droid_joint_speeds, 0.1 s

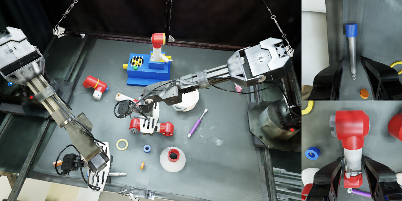R joints 8 32 -7 0 63 8, -71 2 25, 0 0 -100, 100 0 0, 34. L joints -39 26 8 -1 57 132, -271 130 18, -1 2 -100, 99 16 0, 32. Camera -426 -59 777, 53 9 -84, 15 -99 -2

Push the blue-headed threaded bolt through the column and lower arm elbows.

[0.00, 0.00, 0.00, 0.00, 0.00, 0.00, 1.00, 0.01, 0.00, 0.00, -0.01, 0.01, 0.03, 0.58]
